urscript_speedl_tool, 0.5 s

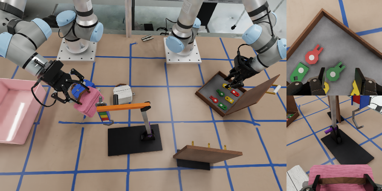R -223 598 337, 72 65 -26, -44 13 -89, 71. L 529 728 524, -30 95 6, 20 0 98, 52. Camera 838, 5 86 50, 100 -6 0

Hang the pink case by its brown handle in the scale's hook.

speedl(in_tool([0.036, 0.118, 0.078, 0.55, 0.18, -0.57]), a=5) # right
rq_move(165) # right
speedl(in_tool([0.000, 0.000, 0.000, 0.00, 0.00, 0.00]), a=5) # left
rq_move(107) # left
